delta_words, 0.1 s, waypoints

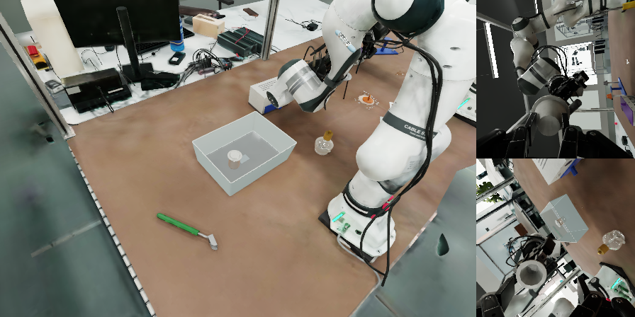R 515 466 1020, -72 32 -62, 57 78 -26, 80. L 430 458 951, 78 -21 59, 9 97 23, 36. Camera 788, 5 76 65, 100 -7 0

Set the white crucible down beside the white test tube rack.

R left 1 up 18 tipleft 3 open 1 L right 14 down 16 away 12 tipnear 1 ccw 2 tipright 5 close 36
